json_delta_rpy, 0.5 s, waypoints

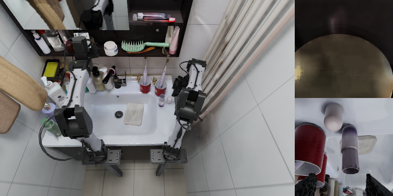R 345 -234 157, 8 43 -90, -98 17 0, 57. L 503 247 363, 94 17 -31, 18 -98 0, 72. Camera -191 -49 917, 54 -3 -84, -2 -100 2

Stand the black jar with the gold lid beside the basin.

{"right": {"position": {"x": -0.1, "y": 0.1, "z": 0.2}}, "left": {"position": {"x": -30.8, "y": -4.4, "z": 7.7}, "rotation": {"roll": 0.1, "pitch": 0.1, "yaw": 0.2}, "grip": 0.33}}
